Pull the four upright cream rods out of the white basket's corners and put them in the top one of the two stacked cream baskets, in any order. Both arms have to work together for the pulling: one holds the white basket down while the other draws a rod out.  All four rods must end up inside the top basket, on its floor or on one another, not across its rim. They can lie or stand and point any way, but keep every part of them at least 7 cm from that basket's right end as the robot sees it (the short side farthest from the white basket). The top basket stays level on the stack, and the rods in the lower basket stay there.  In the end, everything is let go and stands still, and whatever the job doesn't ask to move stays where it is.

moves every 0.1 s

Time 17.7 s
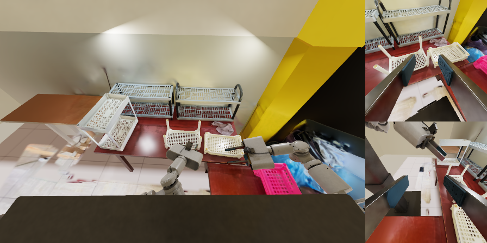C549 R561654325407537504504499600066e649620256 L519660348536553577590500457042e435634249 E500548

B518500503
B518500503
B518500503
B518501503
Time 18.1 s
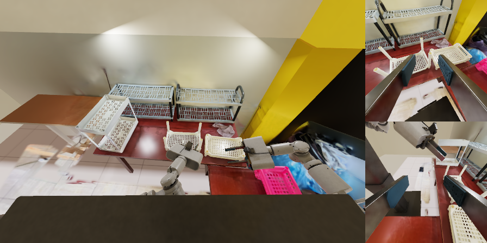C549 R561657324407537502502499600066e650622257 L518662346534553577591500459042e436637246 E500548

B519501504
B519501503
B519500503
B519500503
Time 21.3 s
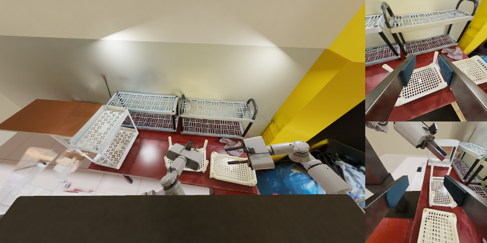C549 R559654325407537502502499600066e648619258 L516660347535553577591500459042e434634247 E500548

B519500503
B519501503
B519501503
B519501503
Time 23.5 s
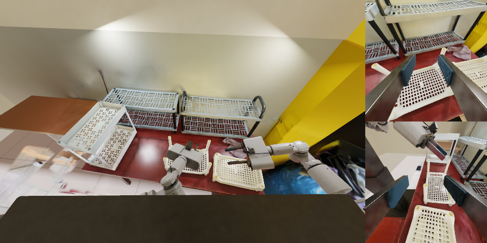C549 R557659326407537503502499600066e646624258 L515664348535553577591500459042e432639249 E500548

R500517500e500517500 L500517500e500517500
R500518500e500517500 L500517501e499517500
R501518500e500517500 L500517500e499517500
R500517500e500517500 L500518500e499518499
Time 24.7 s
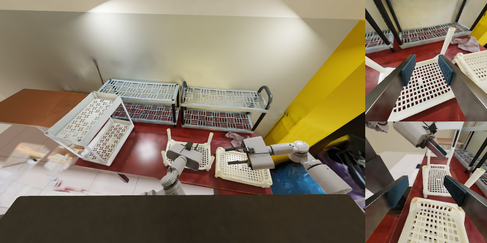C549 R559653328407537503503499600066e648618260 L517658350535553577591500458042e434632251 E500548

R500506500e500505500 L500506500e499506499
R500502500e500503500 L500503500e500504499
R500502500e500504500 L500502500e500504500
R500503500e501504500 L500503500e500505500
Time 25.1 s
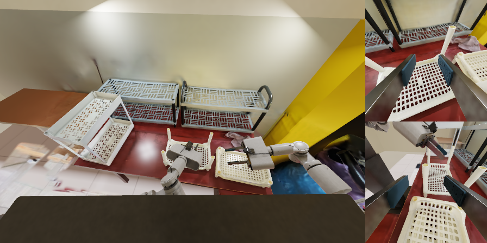C549 R559653328407538503503499600066e648618260 L517658350535553577591500458042e434632251 E500548

R500503500e502505500 L500503500e500506500
R501504500e501504500 L500504500e500505500
R500503500e501503500 L500503500e500504500
R500502500e501504500 L500503500e500505500
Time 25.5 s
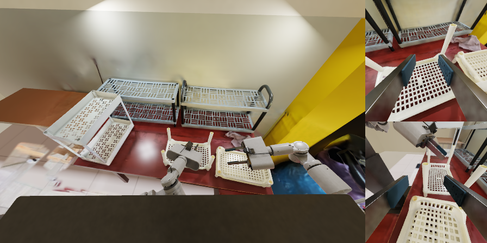C549 R558658324407537503503499600066e646623256 L516663347536553577591500458042e432637248 E500548

R500503500e501505500 L500502500e500506500
R500504500e500504500 L500503500e500504500
R500502500e501503500 L500503500e500504499
R500502500e501503500 L500503500e500504499
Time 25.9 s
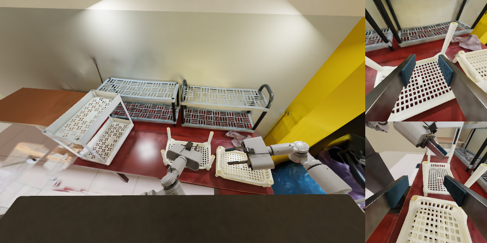C549 R558658324407538503503499600066e646623256 L516663347536553577591500458042e432637248 E500548

R500502500e501503500 Le500504500
Re502503500 Le500504500
Re502503500 Le500504500
Re502503500 Le500504500
Re502503500 Le500504500
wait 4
R498502500 L500507500500501500500
R496503500 L500513500
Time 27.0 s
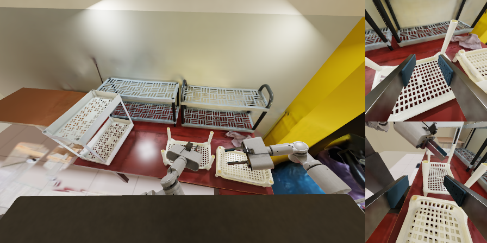C549 R557659324407538503503499600066e645624256 L516666347536553577590500457042e431637248 E500548

R490506500 L499526501
R486508500 L499537501
R485508500 L498541500
R485508499499500501500 L499541501
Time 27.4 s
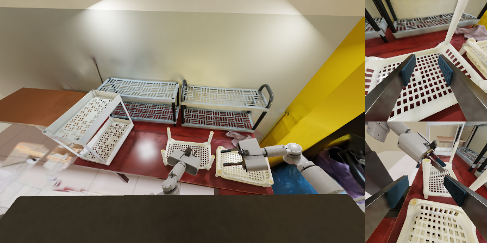C549 R552662324407537503503500600066e642625256 L515681347536553577591499458042e429638248 E500548

R489506499 L499529501
R493504500 L499516501
R497502501 L500507500
hold
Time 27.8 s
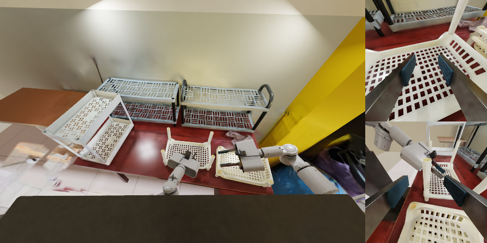C549 R549664324407537503503500600066e640627256 L515688347536553577590501457042e428638249 E500548

hold
hold
R498501500500500500494 L500507501
R495502500500500500494 L500513500
R491504501500500500491 L500517500
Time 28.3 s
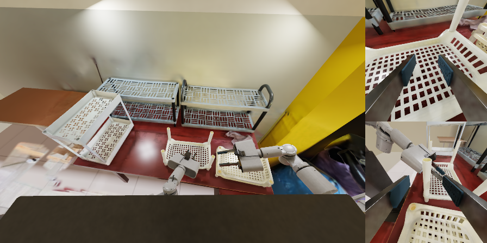C549 R547664324407537503503500600057e639627257 L515692347536553577591500458042e428638250 E500548

R487506501500500500492 L501520501
R485506501500500500490 L501515501
R486506501500500500493 L501510501
R486505501500500500490 L500508500
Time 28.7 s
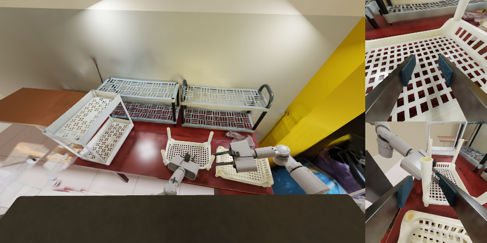C549 R542667324407537503503500600046e636629258 L515698347536553577590500457042e429637252 E500548

R486505500500500500492 L499506499
R489504500500500500494 L499505498
R493503501 L499505498
R497502501 L500503499
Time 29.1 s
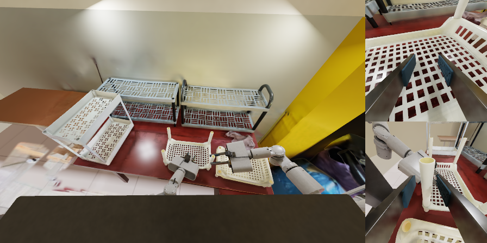C549 R538668324407537503503500600039e633630258 L515698347536552577591500458042e429637252 E500548

hold
hold
hold
R500500500500500500461
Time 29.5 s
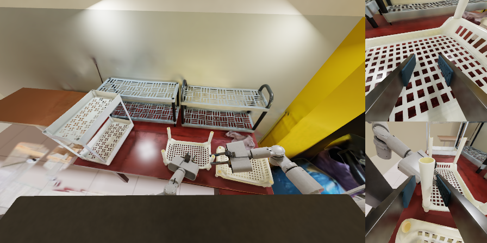C549 R538668324407537503503500600033e633630258 L515698347536552577591500457042e429637252 E500548

R500500500500500500461
R500501499500500500473
R500501500500500500482
R500500500500500500482
R500500500500500500482
R500497500
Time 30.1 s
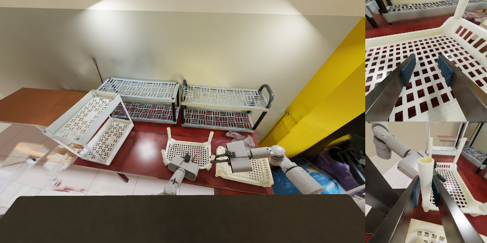C549 R538668325407537503503500600019e633630258 L515698347536552577591500457042e429637252 E500548

R500493500
R500489500
R500486500
R500478500
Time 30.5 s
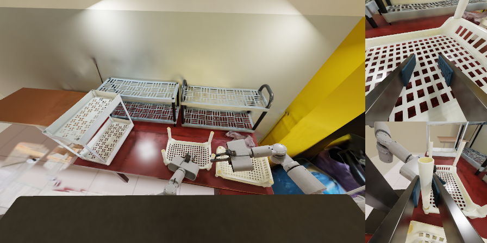C549 R537662324407537502503501600019e635629259 L515698347536552577590500457042e429637252 E500548

R500471500
R501477501
R501485501
R500493500
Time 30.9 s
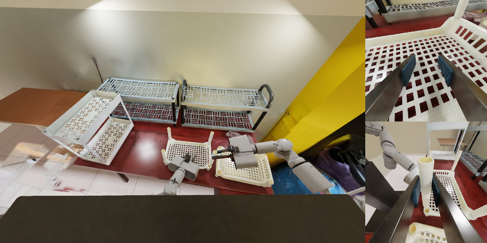C549 R537654324407537502503501600019e638627260 L515698347536552577590500457042e429637252 E500548

hold
hold
hold
R503501501500500497490
R506501503499500494490
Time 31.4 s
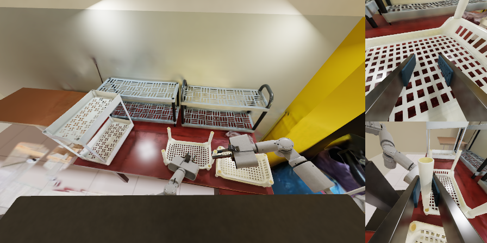C549 R538654325408540502503501600019e639625261 L515698347536552577590500457042e429637252 E500548

R512502506499501487490
R517503508498502482490
R522503510498502478490
R524503511498501474490
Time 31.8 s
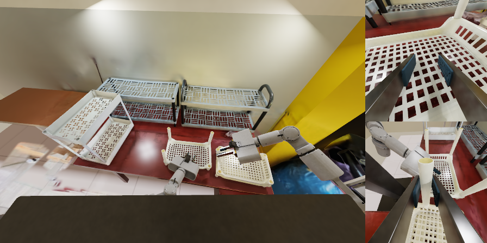C549 R546655328424565503507505600019e644617271 L515698347536552577590500457042e429637252 E500548

R525503513499501473490
R525502513499501474490
R525502513498501474490
R525503513497502474490
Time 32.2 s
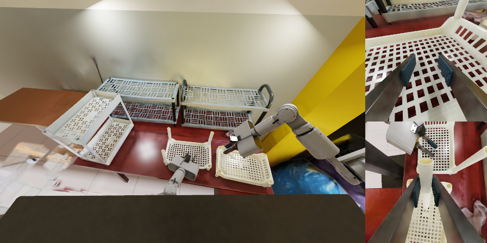C549 R558657333457590501512505599019e639606288 L515698347536552577590500457042e429637252 E500548

R524504512497502474490
R523505512498501474490
R523509512498501474490
R522513511497502475490
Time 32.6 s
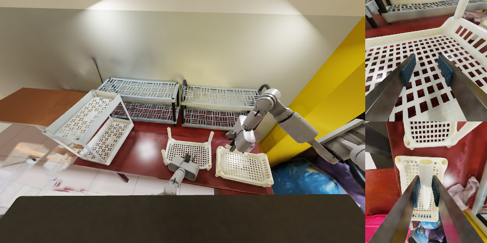C549 R569661338496600497517504599019e625599301 L515698347536552577590500457042e429637252 E500548

R521520510497502475490
R521526510497501474490
R515539507497501478490
R509549504498501482490
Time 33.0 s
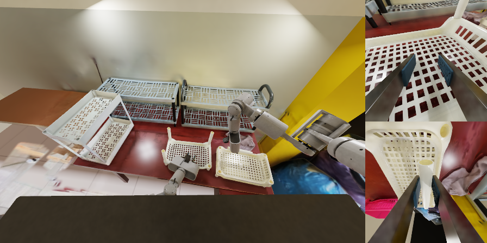C549 R578676342531595492521501598019e607598307 L515698347536552577590500457042e429637252 E500548

R504544501499501489490
R500536500499500495490
R499525499
R499515499
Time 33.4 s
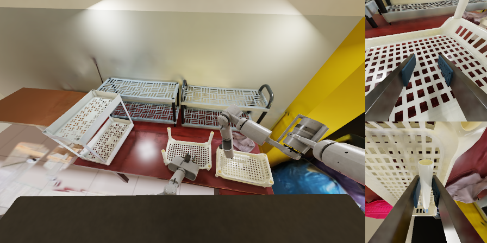C549 R578689342538592491522501598019e597602305 L515698347537552577590500457042e429637252 E500548

R500511500
R501510500
R500505500
hold
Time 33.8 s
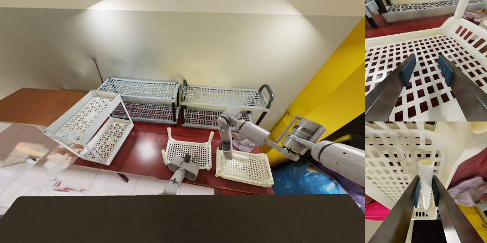C549 R578692342538592491521501598019e596603304 L515698347537552577590500457042e429637252 E500548

hold
hold
R500501500500500499514
R500501500500500499509
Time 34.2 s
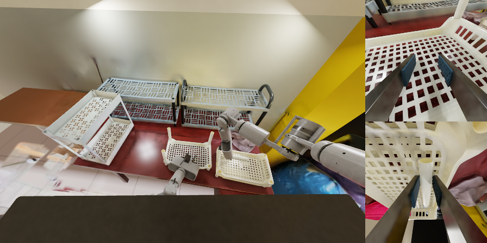C549 R578692342539592491521501598026e596603304 L515698347537552577590500457042e429637252 E500548

hold
hold
hold
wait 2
R500494500
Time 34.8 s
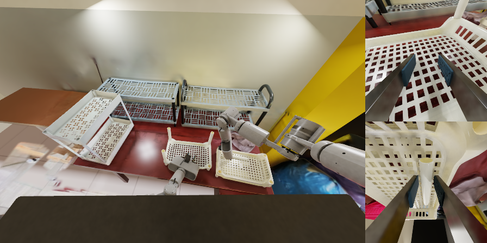C549 R578692342539592491521501598028e596602305 L515698347537552577590500457042e429637252 E500548

R500487500
R499472501502501505500
R499460502503501509500
R498463506505501517505
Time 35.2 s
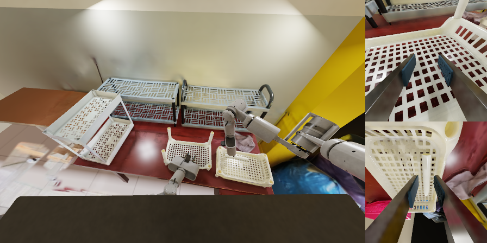C549 R576679342528596494521500598029e607600305 L515698347537552577590500457042e429637252 E500548

R493468509507502524505
R494476510508503525507
R493483511508503526505
R492488511507503526508
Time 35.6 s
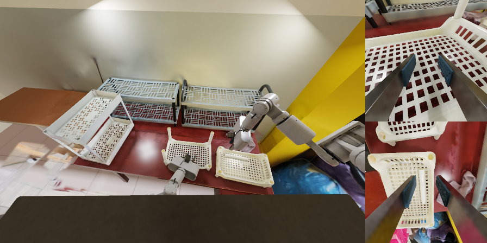C549 R572669347489599505525498597039e629602297 L515698347537552577590500457042e429637252 E500548

R492490511507503525506
R491492511508502525508
R491493511508502526506
R491494510507503526508
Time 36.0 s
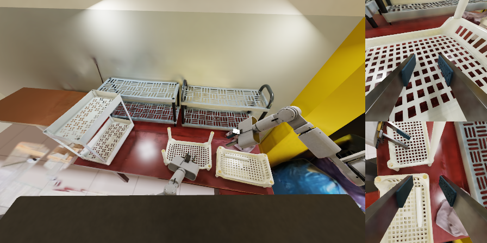C549 R566664352451585518529497596050e643608283 L515698347537552577590500457042e429637252 E500548

R489495511506503526506e509524466
R486497511506503526507e498528469
R484498511507504526505
R481501511506503523500
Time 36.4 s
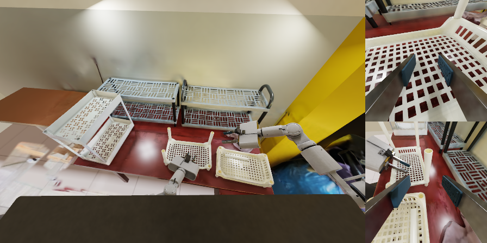C549 R560662358424558528533498594059e642618271 L515698347537552577590500457042e429637252 E500548

R479504511505502521500
R481504508503502515500
R485505505501502509500
R492503503501500504500
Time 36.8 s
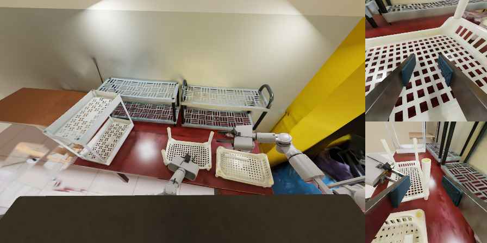C549 R553663361415541532535500594059e633626268 L515698347536552577590500457042e429637252 E500548

R498501501
hold
hold
R494503502
R489506504
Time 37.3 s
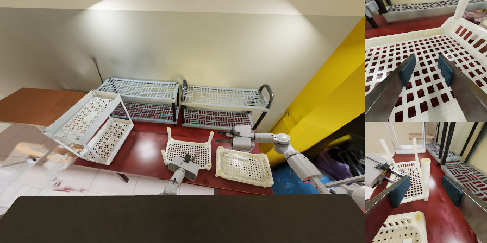C549 R552664362414541532535500594059e631626269 L515698347536552577590500457042e429637252 E500548

R484508506500500500485
R480510508500501500485
R482508507500501500488
R486506505500500500492
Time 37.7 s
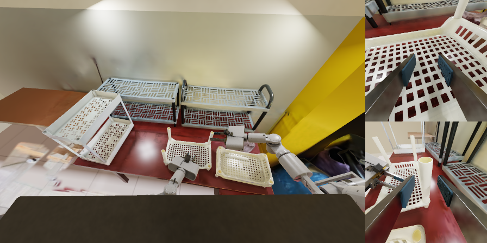C549 R545668365415541533536500593041e626628272 L515698347536552577590500457042e429637252 E500548

R493503503500500500460
R498501500500500500460
R500501500500500500472
R500501500500500500482
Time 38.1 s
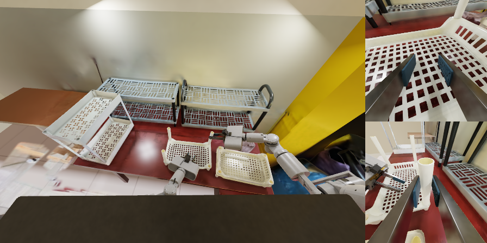C549 R543668365415540533536500593019e624628272 L515698347536552577590500457042e429637252 E500548

R500500500500500500482
R500500500500500500482
R500497500
R500493500
R500489500
R500486500
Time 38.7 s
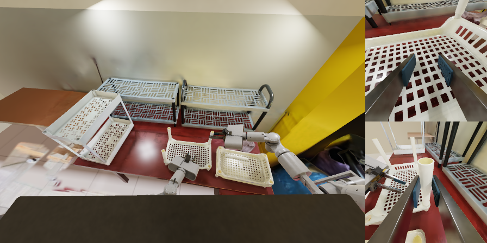C549 R543665365415541533536500593019e626627272 L515698347537552577590500457042e429637252 E500548

R500478500
R501471500
R501477500
R501485500
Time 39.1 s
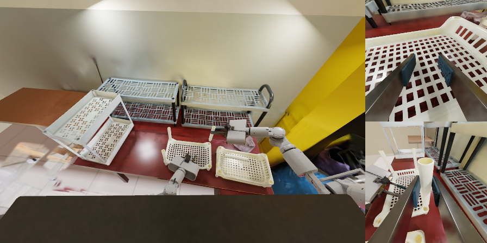C549 R543654365415540533536500593019e630625273 L515698347537552577590500457042e429637252 E500548

R500493500
hold
hold
hold
R502500498499499498490
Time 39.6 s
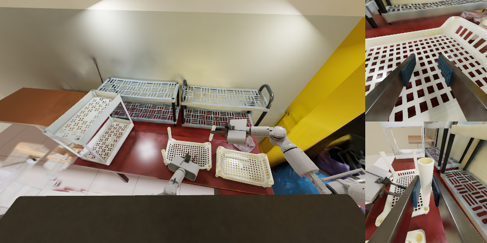C549 R543654365415541533536500593019e631624273 L515698347537552577590500457042e429637252 E500548

R505501496498499495490
R510502491496499487490
R514503486495499482490
R519503484495498478490
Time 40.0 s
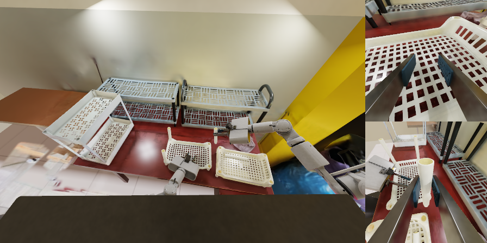C549 R548655360425560527535500594019e637617278 L515698347537552577590500457042e429637252 E500548

R521504481494497475490
R522502482494497474490
R521502482493497474490
R521502482494497474490
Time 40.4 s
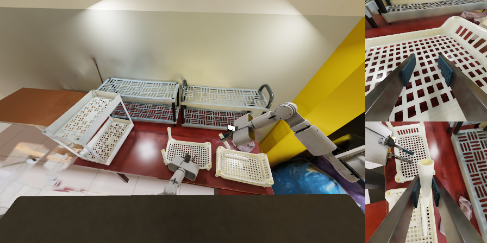C549 R558657351454588516531498595019e638605289 L515698347536552577590500457042e429637252 E500548

R520502482494497475490
R520503482493497475490
R519505482493497475490
R518509482493497475490
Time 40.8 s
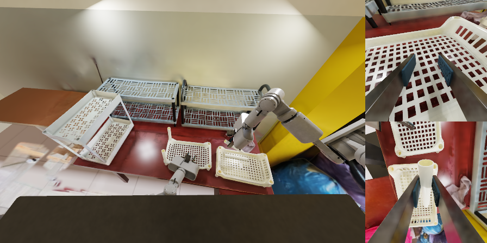C549 R567660342491599505526498597019e628598300 L515698347536552577590500457042e429637252 E500548

R518513482493498475490
R517521482493498475490
R516528482492497475490
R511540487493498479490
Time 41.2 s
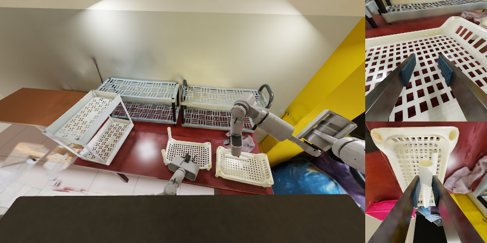C549 R575671335529596494523499597019e611598306 L515698347536552577590500457042e429637252 E500548

R507549491495498484490
R503545494497498490490e470520491
R499537498499499495490e477517491
R499525499
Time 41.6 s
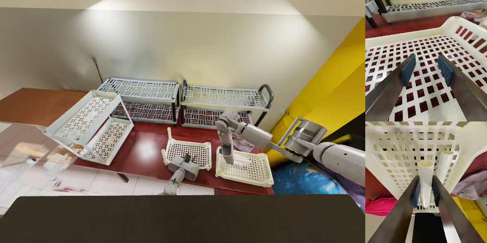C549 R577688333541591491521500598019e599604303 L515698347537552577590500457042e429637252 E500548

R499515500
R499511500
R500509500
R500505499
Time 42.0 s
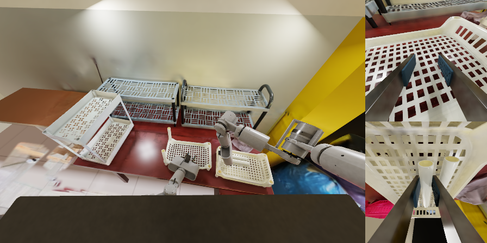C549 R577692333541591491521500598019e598606302 L515698347537552577590500457042e429637252 E500548

hold
hold
hold
R500501500500500499514
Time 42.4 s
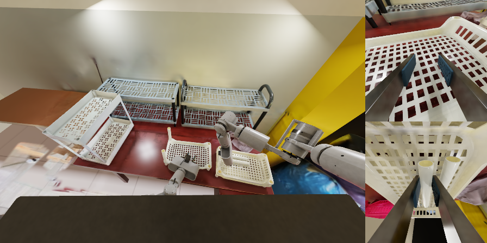C549 R577693333542590491521500598021e597606302 L515698347537552577590500457042e429637252 E500548

R500501500500500499509
hold
hold
hold
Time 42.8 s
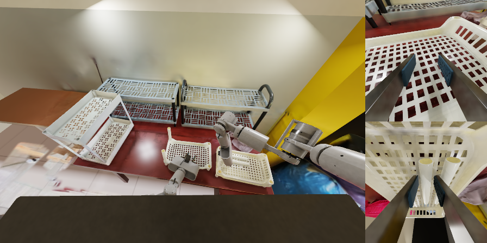C549 R576693333542590491521500598028e597606302 L515698347537552577590500457042e429637252 E500548

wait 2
R500494500
R500488500
R500474501500501502500
R500461501501501503500
